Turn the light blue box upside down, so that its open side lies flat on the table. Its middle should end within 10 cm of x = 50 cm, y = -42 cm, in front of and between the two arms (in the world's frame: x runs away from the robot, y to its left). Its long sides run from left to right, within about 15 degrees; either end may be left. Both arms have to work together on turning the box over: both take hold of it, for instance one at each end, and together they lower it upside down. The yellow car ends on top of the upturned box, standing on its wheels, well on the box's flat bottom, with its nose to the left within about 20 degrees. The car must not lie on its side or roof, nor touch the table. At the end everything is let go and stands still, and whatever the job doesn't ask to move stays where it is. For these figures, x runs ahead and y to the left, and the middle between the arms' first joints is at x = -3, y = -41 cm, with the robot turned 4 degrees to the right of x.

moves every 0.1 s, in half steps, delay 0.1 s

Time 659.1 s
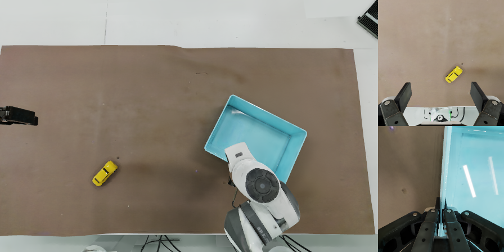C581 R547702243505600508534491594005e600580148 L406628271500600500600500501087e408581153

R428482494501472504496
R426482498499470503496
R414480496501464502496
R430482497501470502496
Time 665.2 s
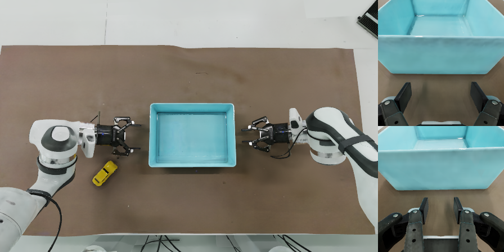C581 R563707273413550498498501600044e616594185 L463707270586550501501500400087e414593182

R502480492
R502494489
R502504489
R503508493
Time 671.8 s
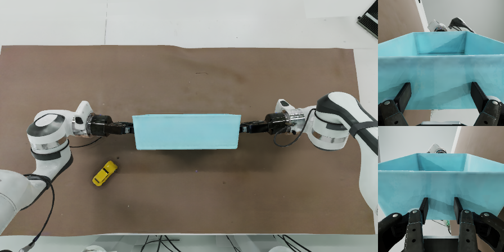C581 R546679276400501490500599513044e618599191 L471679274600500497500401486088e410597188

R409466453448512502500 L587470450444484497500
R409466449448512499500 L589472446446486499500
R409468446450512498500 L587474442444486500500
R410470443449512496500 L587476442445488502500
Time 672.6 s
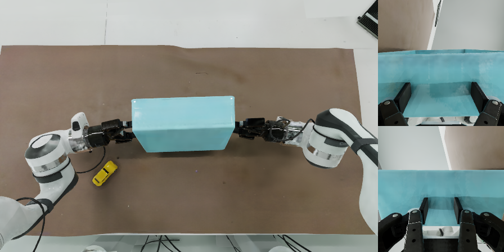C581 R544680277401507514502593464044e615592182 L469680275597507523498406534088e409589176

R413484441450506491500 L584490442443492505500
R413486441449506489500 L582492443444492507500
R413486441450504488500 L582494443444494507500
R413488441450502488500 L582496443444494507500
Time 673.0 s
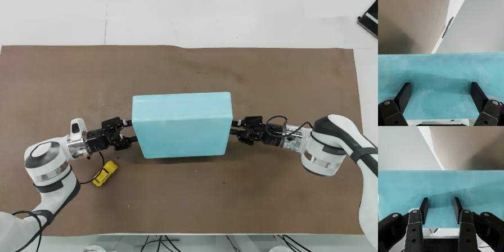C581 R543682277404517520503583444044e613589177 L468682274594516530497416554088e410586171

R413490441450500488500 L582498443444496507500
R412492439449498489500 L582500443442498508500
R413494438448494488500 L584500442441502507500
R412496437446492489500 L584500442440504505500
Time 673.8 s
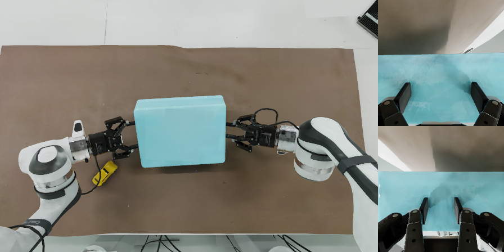C581 R542690275411543516505544410044e609587173 L466691271588541526494455589088e411584166

R413506463445488494500 L585512465439508503500
R415514469443488495500 L584520471439508503500
R415524472441486499500 L587530474438510502500
R416530473440486501500 L586534477437510497500
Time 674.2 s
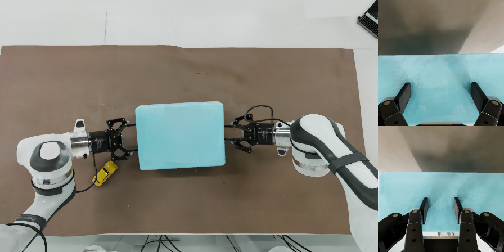C581 R542694273415552503506516401044e609589177 L465696269585550514494483598088e411586169

R417530475455486505500 L587532478452510494500
R415528476470486509500 L587530481468512493500
R418522476482488510500 L580522481481510494500
R424514475487488509500 L576514479485510493500
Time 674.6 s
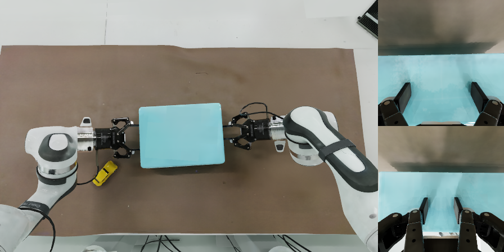C581 R542702274415552497506504400044e610592183 L465704269585552508494495600088e412588175

R424498475490488507500 L576496479488510494500
R430492476493488507500 L572490482490510492500
R434490478493490507500 L568488482492508491500
R438492480495490506500 L563488483492508491500
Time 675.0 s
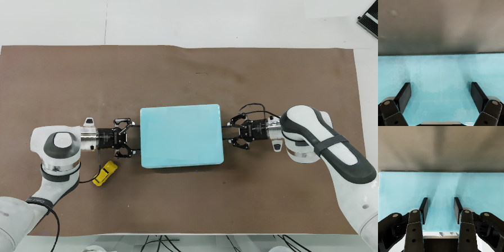C581 R542705274415552496506502400044e610594185 L465707269585552507494497600088e412590178

R438492480495490506500 L563488483493508493500
R440494481495490506500 L560492485493508493500
R444500483495490506500 L557496485493506493500
R447504483495492506500 L555500484493506493500
R447506483495492506500 L553502485494506495500
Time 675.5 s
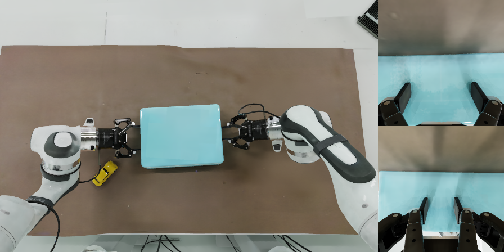C581 R542705274414552496506502400044e610594186 L465707269586551507494497600088e412590179

R447506483495492506500 L553502485494506495500
R447506483495492506500 L553502485494506495500
R447506483496492505500 L553502485494506495500
R447506483496492505500 L553502485494506495500
R447506483496492505500 L553502485494506495500
R447506483496492505500 L553502485494506495500
R447506483496492505500 L553502485494506495500
R447506483496492505500 L553502485494506495500
R464504491496494505500 L536500489495504496500
R482504495496496505500 L519498492495500496500
R493506497495496503500 L507500493493500497500
R506508501 L495502496493498497500
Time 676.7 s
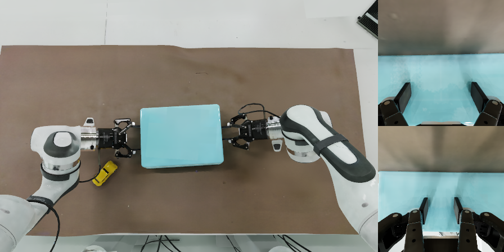C581 R542705274414551495506501400044e610595186 L465707269586551507494498600088e412590179

R521502502 L462488487
R537496504 L428474480
R567484502498498501513 L408470462502510503500
R592476502498496501513 L400466443511524509500
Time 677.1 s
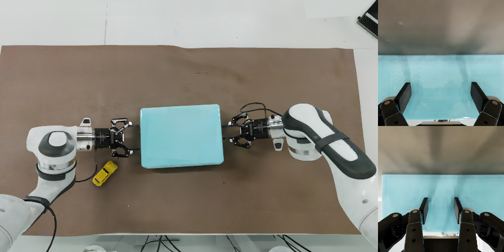C581 R545705275413550496505500400045e612595187 L459706269587549506493499600088e410590178

R610470497500496500523 L420470434520540515500
R618464494500494500511 L442474433527550518500
R618460491501494497521 L461482440528556519500
R614456489501494497511 L469486448531558520500
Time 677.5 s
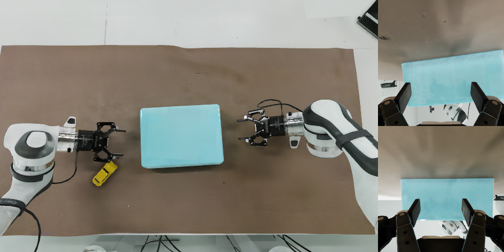C581 R563702278413549496504500400074e617595187 L448703261583555492519485597088e407589176

R610454487501494497520 L471490454531560520500
R611454484501492497510 L469494458532560522500
R602458483499492496509 L472494459532560522500
R595462483499494496500 L474492459532560522500
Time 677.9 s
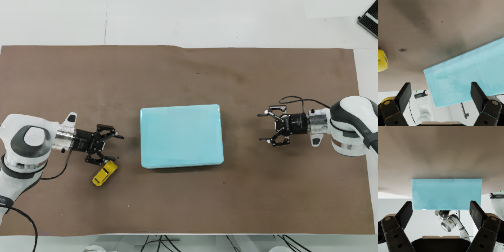C581 R577697279413548496504500400089e621595186 L444703256575563480545473585088e407588175

R571470483499494496500 L477492460532560522495
R552476481499494496500 L477490460532560522495
R530484480499492496500 L475490461535560522495
R516488477499492496500 L472490463535560522500
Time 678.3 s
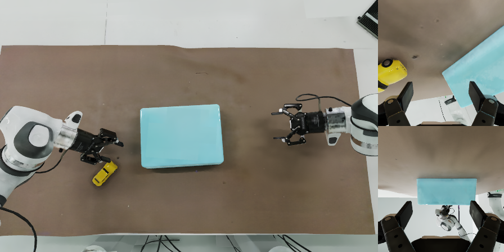C581 R586695280413548497504501400089e623595185 L441703252562572470570466563083e408587173

R510490476498492497500 L472492466538560523500
R508492477498494497500 L472494466539560524500
R508492477498494497500 L472496466539560524500
R510492479497494495500 L473496461539558524500
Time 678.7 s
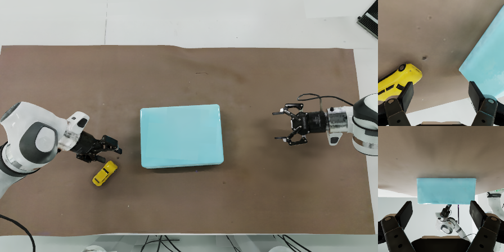C581 R586694280413548496505501400089e623595185 L438703249546582466588464532083e409585168

R509492482498494497500 L472496459539558522500
R508490487 L470494457541558520500
R506492491 L468494457541560520500
R502494496 L468494457542560522500
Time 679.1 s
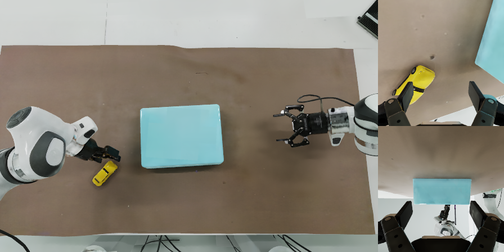C581 R587693278413549493508500400089e623595184 L434703245527592471595470494083e410582160

R499498496 L468492454542560522500
R498502497 L468492454541560520500
R498504497 L467490452543560519500
R498504497 L467490452543560519500
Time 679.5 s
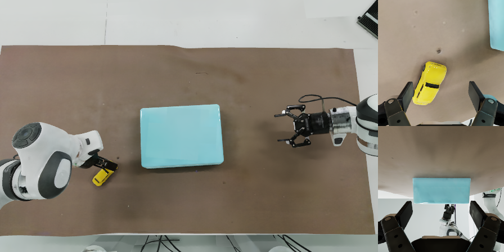C581 R587693278413550493508500400089e623594184 L430704241514597479591480465083e409580150

R498504497 L466488451541556518500
R498504497 L469488451537552515500
R497502499 L475486457532540512500
L481488465526530509500
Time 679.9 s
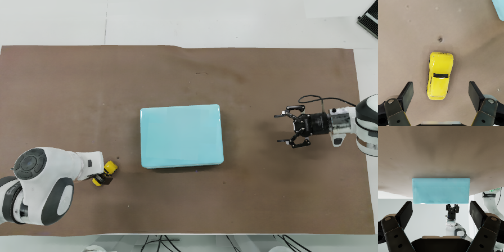C581 R587693277413549493508499400089e623594184 L426704235503600493579493440083e407579138

L487488475519520506500
L494490485515512504500
L497490492512508504500
L499492496511506505500
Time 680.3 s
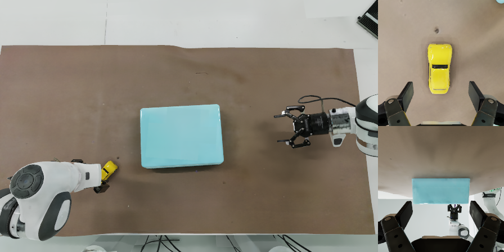C581 R587693277413549493508499400089e623594184 L425703233502600495577495436083e406579133

L499492496511506505500
L499492496511504505500
L501492494509502503500
L500492493506500501500
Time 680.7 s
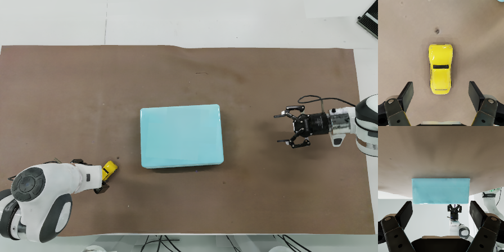C581 R587693277413549493508499400089e623594184 L425703233500600499574499433083e406579131

L499494496
L499496498
hold
hold
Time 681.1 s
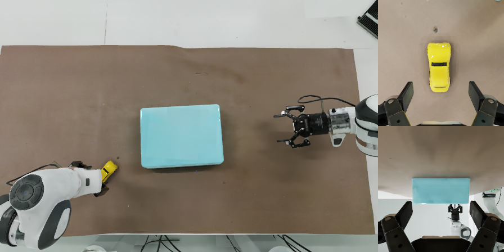C581 R587693277413550493508500400089e623594184 L425702232500600500575500434083e405580129

L499504503
L499504503
L499504503
L499504503
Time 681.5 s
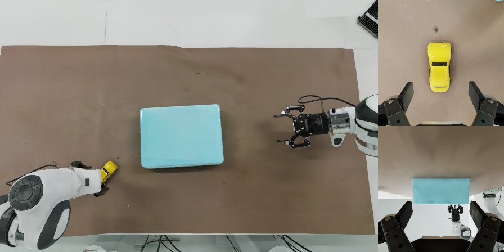C581 R587693277414550493508500400089e623594184 L424702232500600500575500434083e405580129

L499504503
L499504503
L501504504
L501504504
L501502504
L501502504
L501500504
L502498506
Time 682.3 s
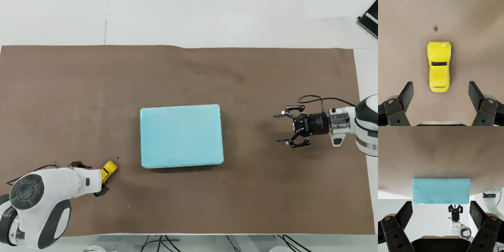C581 R587693277414550493508500400089e623594184 L424703232500600499575499434083e405580129

L502496506
L501496504
hold
hold
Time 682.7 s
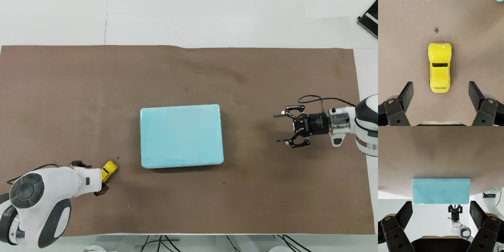C581 R587693277414550493508500400089e623594184 L425702233500600500575500434083e405580130

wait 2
L499524498
L499542498
L499556498
L498554497
L498548494
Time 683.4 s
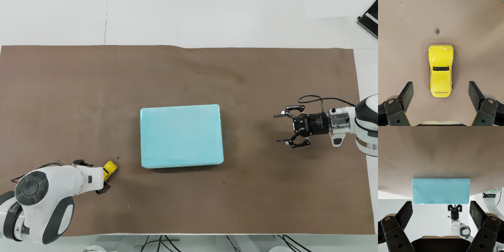C581 R587693277414550493508500400089e623594184 L425708233500600499575500434083e406579134

L498540494
L500532493
L499528491
L499524491
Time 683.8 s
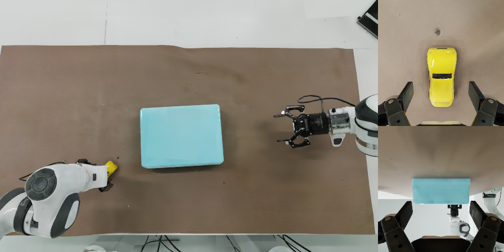C581 R587693277414550493508500400089e623594184 L424713234500600499575499434083e407579139

L499524491
L499524491
L499522491
L499516491
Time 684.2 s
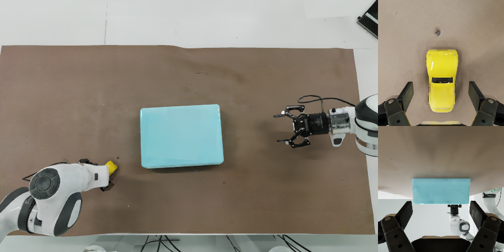C581 R587693277414550493508500400089e623594184 L424715234499600499575500434083e407579141

L499510491
L500506490503500498460
L500504490503500498460
L500504490502500499460
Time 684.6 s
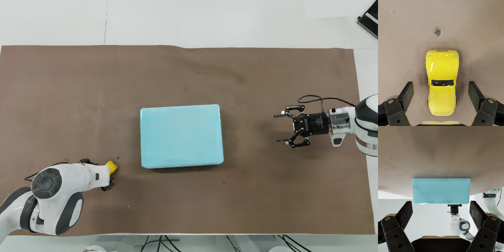C581 R587693277413550493507500400089e623594184 L424717234499600499575500434067e408579142

L499500491502500499460
L501496494502500499460
L499494496502500499460
L499494496502500499460
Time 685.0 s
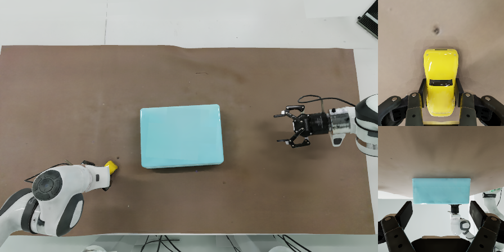C581 R587693277413550493507500400089e623594184 L424717233500600500575500434044e408579142

L499494496502500499460
L499496496
L501496497
L502496499
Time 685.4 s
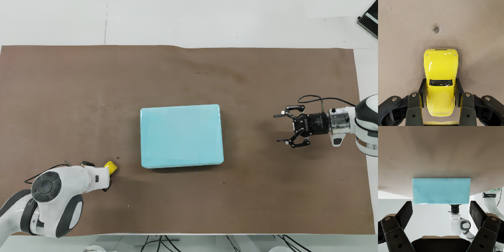C581 R587693277413550493507500400089e623594184 L424717232500600500575500434044e407579141

hold
hold
hold
hold
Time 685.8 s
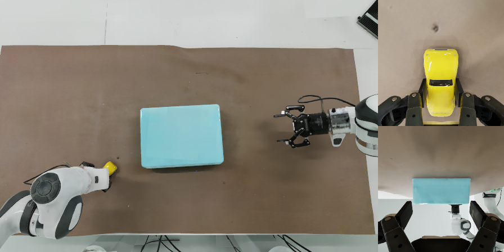C581 R587693277413550493507500400089e623594184 L424717232500600500575500434044e407579140

hold
L502482503
L504464502
L511420505500486500490
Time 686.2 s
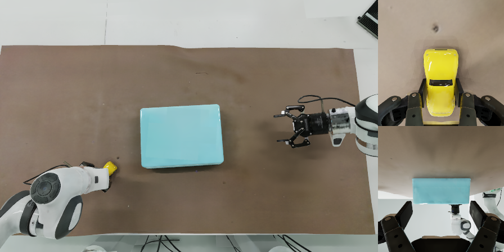C581 R587693277413550493507500400089e623594184 L424716233500600501575501434044e407579138

L517382507497470499490
L526350513497444499490
L533334516498424501490
L545350523499410503490
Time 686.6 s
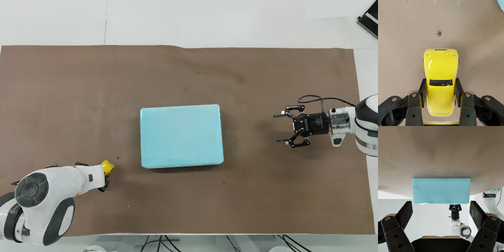C581 R587693277413550493507500400089e623594184 L428698234501600501587499451044e406580129

L554370528498404504490
L569412540497400502490
L583444550494400502490
L590476557491400501490
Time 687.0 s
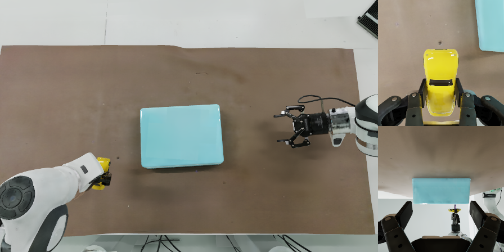C581 R587693277413550493507500400089e623594184 L439679237501600504600499504044e408580125

L598498564491400501490
L599512570490400500490
L602516573489398498490
L604516574489398498490
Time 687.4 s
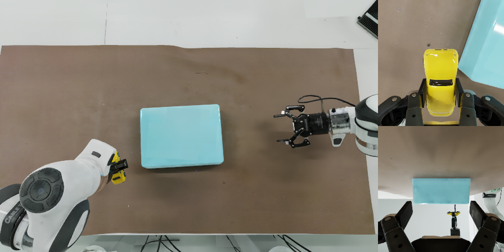C581 R587693277413550493507500400089e623594184 L454678244500600504586498551044e413580133

L606514575489398498490
L608512576490400500490
L610512577490400500490
L613512582491400501490
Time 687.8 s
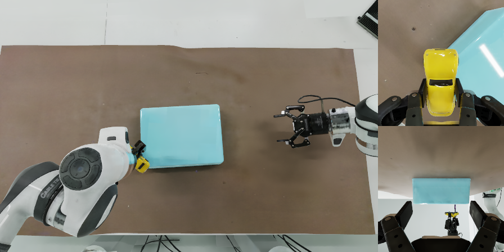C581 R587693277413550493507500400089e623594184 L471678251502600503550497587044e417581147

L619514588492400503490
L631516591492406503490
L644520595492412503490
L639546591492438503490
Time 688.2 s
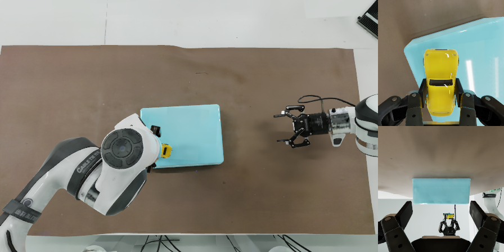C581 R587693277413550493507500400089e623594184 L490678261501600503506497600044e421585163

L628572589492460503490
L586582572492478503490
L548580555492486503490
L517560539493490505490
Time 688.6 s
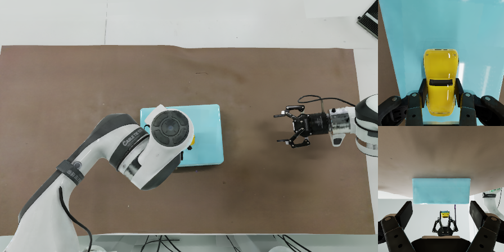C581 R587693277413550493507500400089e623594184 L503686267502600501497499600044e426591175

L501538533498490504490
L498520528501492504490
L497512524501492504490
L499512523501492504490
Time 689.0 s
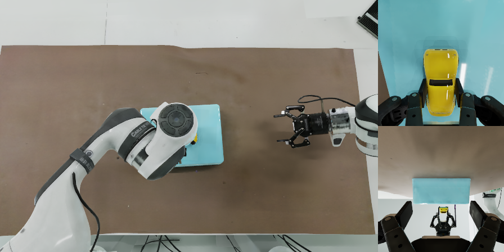C581 R587693277413550493507500400089e623594184 L504689268502600499496501600044e427593179

L498514521501492504490
L498516521501492504490
L498516518499494503490
L500514514
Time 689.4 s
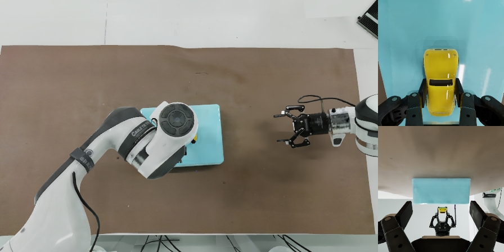C581 R587693277413550493507500400089e623594184 L503689270501600501493499600044e427594180

L501510509
L501504504
hold
L499496496
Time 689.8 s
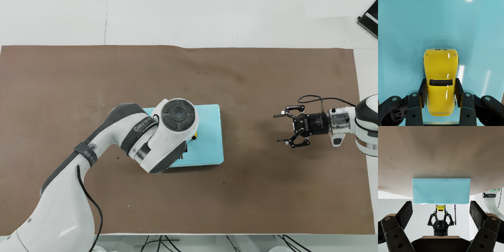C581 R587693277413550493507500400089e623594184 L503691271500600500492500600044e428596182

L499494496
L498496494
L497496495
L495498496
